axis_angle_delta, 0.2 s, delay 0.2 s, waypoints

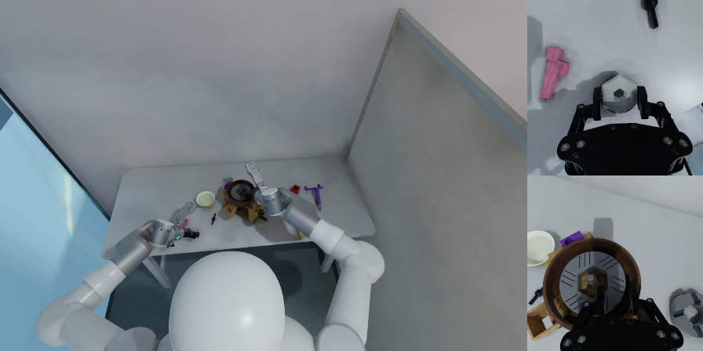R 639 -23 176, 68 34 -65, 45 -89 1, 29. L 514 234 40, 46 -20 -87, -40 -92 0, 38. Camera -57 -51 1142, 63 -3 -78, -3 -100 1

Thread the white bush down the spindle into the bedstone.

right position: 0.0 0.0 0.0; rotation: 0.96 0.04 -0.28 0.6; gripper: 2.8
left position: 0.3 0.1 3.2; rotation: -0.17 -0.87 -0.46 0.5; gripper: 0.0
